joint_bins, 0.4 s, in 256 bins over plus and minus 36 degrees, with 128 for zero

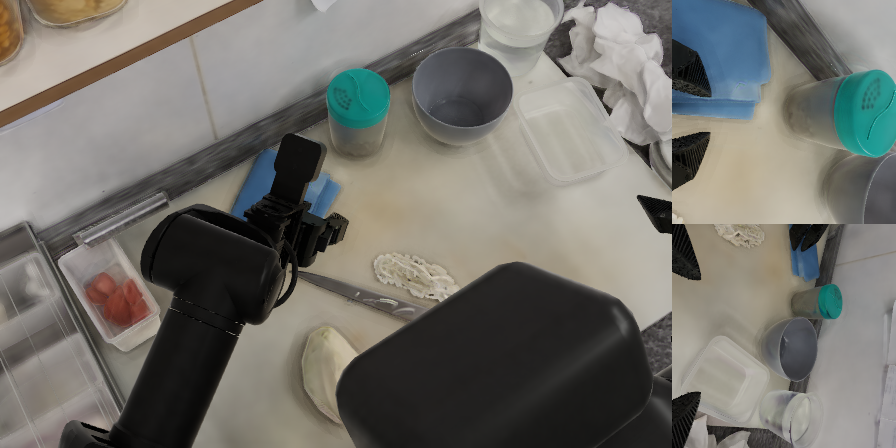R joints 35 -9 -59 -139 -4 42 73, 265 -454 190, 75 28 -60, 36 -93 3, 95. L joints -40 10 -53 -92 35 66 0, 484 -124 44, 37 -52 -77, -82 -58 0, 33. Camera 27 129 1066, 38 -23 -90, -52 -85 0

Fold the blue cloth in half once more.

128 128 128 128 128 128 128 255 129 128 125 132 128 122 128 87
